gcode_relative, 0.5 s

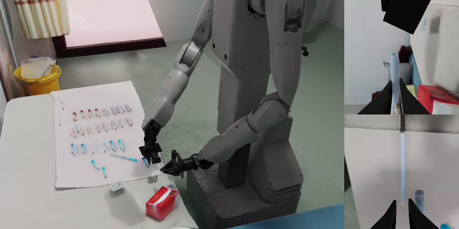R 454 -46 21, 0 0 -100, 100 1 0, 16. L 448 130 117, 100 0 0, 0 0 -100, 10. Base. Camera 833 1341 1298, -28 -78 -56, -94 34 0

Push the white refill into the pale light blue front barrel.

T1 G91 G1 X-0.1 Y0.0 Z-6.1 A-0.1 B0.4 C-0.2 S17.0
T2 G91 G1 X0.0 Y0.0 Z0.0 A0.0 B0.0 C0.0 S5.2
